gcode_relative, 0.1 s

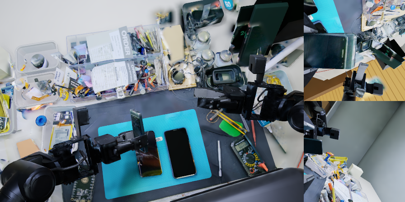R 339 -120 198, 33 94 1, 54 -18 -82, 74. L 280 62 148, 11 -92 -37, -45 -38 81, 56. Camera 176 54 890, 26 -7 -96, -26 -96 0

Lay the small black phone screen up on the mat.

T1 G91 G1 X3.9 Y-12.6 Z4.4 A0.1 B0.0 C-2.9 S74.5
T2 G91 G1 X-2.4 Y4.9 Z-2.7 A3.0 B0.7 C0.8 S34.3
